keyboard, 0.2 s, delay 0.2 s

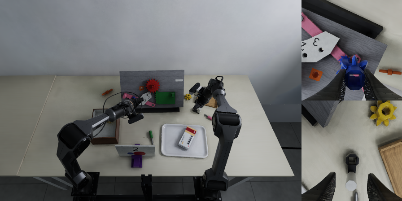R 279 947 611, -15 98 14, 68 0 73, 43. L -123 876 568, 1 80 61, -92 25 -31, 24. Camera 1030, -1 83 56, 100 1 0

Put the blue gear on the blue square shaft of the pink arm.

L> f1 w1 x24
